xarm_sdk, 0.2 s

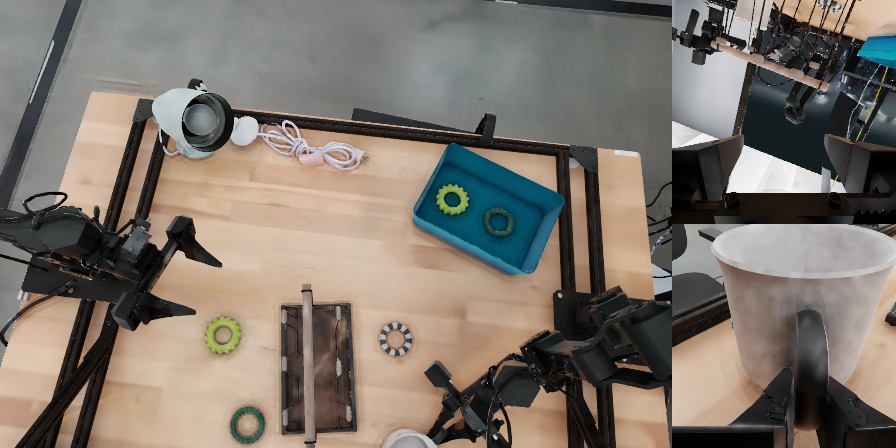R -229 -173 39, -66 65 -38, 71 71 -1, 9. L -50 222 212, -22 -97 0, 93 -22 -28, 80. Camera -168 18 910, 32 2 -95, 11 -99 2
right.set_servo_cartesian([-229.5, -173.0, 38.6, -178.4, -67.9, 133.7])
right.set_gripper_position(101)
left.set_servo_cartesian([-50.0, 222.3, 212.3, -89.1, 73.5, 167.9])
left.set_gripper_position(850)

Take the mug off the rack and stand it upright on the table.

right.set_servo_cartesian([-227.9, -175.4, 36.9, -178.5, -67.4, 133.7])
right.set_gripper_position(245)
left.set_servo_cartesian([-50.0, 222.4, 212.5, -89.2, 73.5, 167.8])
